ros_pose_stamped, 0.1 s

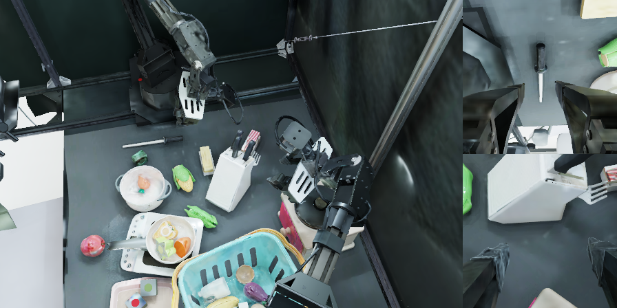R 219 39 201, -51 53 -67, 72 69 0, 47. L 29 308 106, -34 4 -94, -10 -100 -1, 33. Camera 13 -418 1034, 12 53 -84, 98 -22 0
right_pose: {position: {x: 0.2193, y: 0.0393, z: 0.2010}, orientation: {x: -0.357, y: -0.841, z: -0.159, w: 0.373}}
right_gripper: {position: 0.0470}
left_pose: {position: {x: 0.0290, y: 0.3077, z: 0.1060}, orientation: {x: -0.984, y: 0.047, z: 0.173, w: 0.012}}
left_gripper: {position: 0.0328}

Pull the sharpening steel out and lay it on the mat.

finished: true
